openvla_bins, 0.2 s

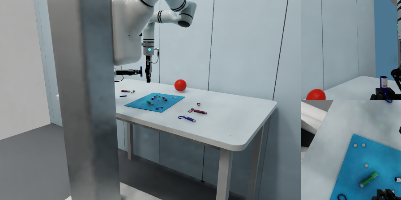R -9 -106 1256, -1 96 28, 18 -27 95, 8. L -57 -161 1322, 100 -2 4, 5 28 -96, 12. Camera 390, -1 -96 -28

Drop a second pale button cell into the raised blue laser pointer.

128 86 142 128 143 133 0 128 128 128 128 128 128 0
